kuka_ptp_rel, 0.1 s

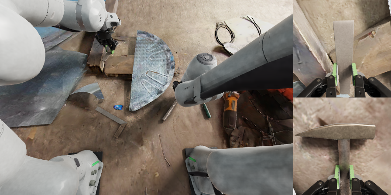R joints -5 7 15 -162 -4 167 54, 354 -226 14, -1 1 -100, -63 -78 0, 21. L joints -13 27 3 -106 -2 133 20, 634 194 111, 1 0 -100, -46 -89 -1, 30. Camera 71 -1 710, 38 -3 -93, -3 -100 2

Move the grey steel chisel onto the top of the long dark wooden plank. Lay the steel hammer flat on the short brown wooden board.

R: PTP_REL {A1 0.80, A2 -4.14, A3 0.81, A4 1.32, A5 2.55, A6 -5.60, A7 -2.50}
R: GRIP(0.0)
L: PTP_REL {A1 0.70, A2 1.19, A3 1.32, A4 2.14, A5 -0.78, A6 -1.18, A7 -2.95}
L: GRIP(0.2)
